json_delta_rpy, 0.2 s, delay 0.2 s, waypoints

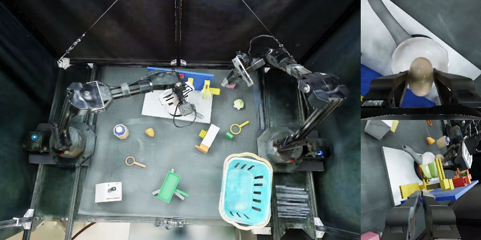R 264 -206 139, -34 79 -51, 29 60 75, 0. L 205 7 83, 1 1 -100, -49 87 1, 36. Camera -192 -20 1043, 30 0 -95, 3 -100 1

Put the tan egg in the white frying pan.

{"right": {"position": {"x": 0.1, "y": -0.4, "z": -0.2}, "rotation": {"roll": 0.3, "pitch": -0.1, "yaw": -0.3}}, "left": {"position": {"x": 0.9, "y": 0.0, "z": -40.0}, "rotation": {"roll": -0.3, "pitch": 0.1, "yaw": 0.5}, "grip": 0.00}}
